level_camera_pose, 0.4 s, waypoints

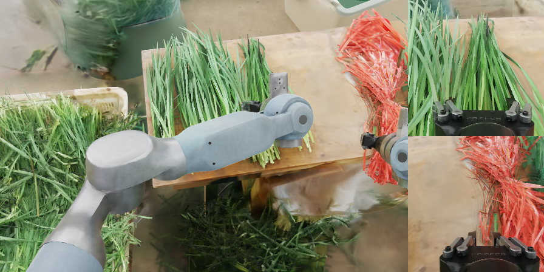R 431 883 466, 9 82 57, 99 1 -17, 26. L 157 890 575, -4 79 61, 100 0 7, 78. Camera 913, 0 88 47, 100 0 0
R608721367509582557599501483026 L539722394496579561600500507078

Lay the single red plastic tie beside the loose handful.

R612724374523582552592500460025 L539722394496579561600500506038
